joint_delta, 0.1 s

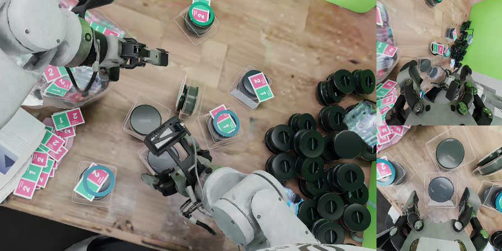R joints -99 -86 58 -106 -97 -3 55, 302 2 40, 47 34 -82, 58 -81 0, 105. L joints 47 -60 -44 -75 -6 4 -59, 454 62 158, 10 -77 -63, -15 -64 75, 93. Camera 148 201 861, 25 -28 -92, -8 -96 27

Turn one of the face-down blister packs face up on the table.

R505497501517501501490501 L500500500500500500500501
